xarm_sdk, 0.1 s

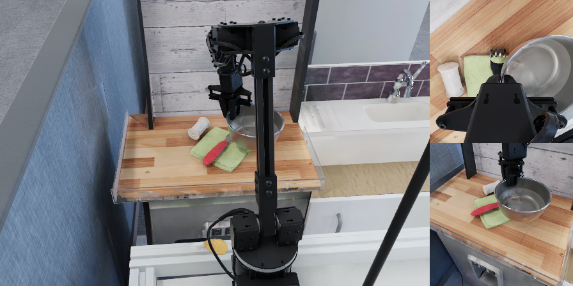R 342 21 77, -12 -11 -99, -55 -82 16, 6. Camera -341 90 586, 75 -4 -66, -5 -100 0
arm.set_servo_cartesian([342.0, 20.7, 76.6, 170.8, 2.1, -34.2])
arm.set_gripper_position(93)

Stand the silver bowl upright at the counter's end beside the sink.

arm.set_servo_cartesian([349.8, -9.5, 68.5, 170.5, 1.5, -31.7])
arm.set_gripper_position(0)
